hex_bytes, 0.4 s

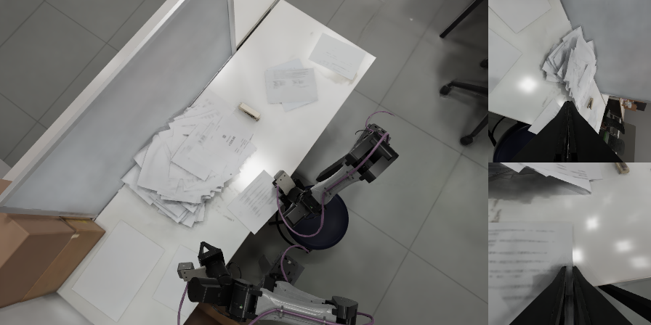R 134 1151 160, -49 72 49, 69 -2 72, 8. L -124 938 -59, -44 64 63, -9 -73 68, 0. Camera 1166, 0 98 21, 100 0 0

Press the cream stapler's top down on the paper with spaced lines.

82AA257FBA7E7EA58DFFF5ED97696379D6D9910FFF
